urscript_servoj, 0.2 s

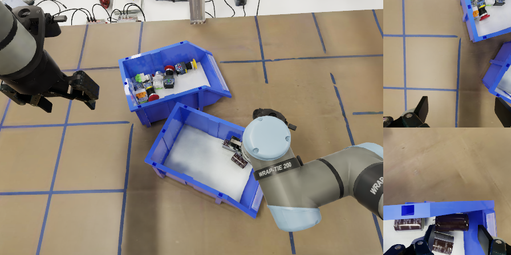R joints 108 -87 132 -145 -100 46, 391 -150 80, 21 -12 -97, -48 -88 0, 62. L joints -88 -78 -100 -88 91 1, 425 258 337, 5 1 -100, 3 -100 0, 88. Camera 176 -7 766, 41 4 -91, -2 -100 -5
servoj([1.8835, -1.5245, 2.3079, -2.5338, -1.7474, 0.7987]) # right
rq_move(74) # right
servoj([-1.5359, -1.3687, -1.7491, -1.5442, 1.5825, 0.0127]) # left
rq_move(0) # left

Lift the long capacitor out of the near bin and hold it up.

servoj([1.8801, -1.4608, 2.3038, -2.5947, -1.7465, 0.8011]) # right
rq_move(73) # right
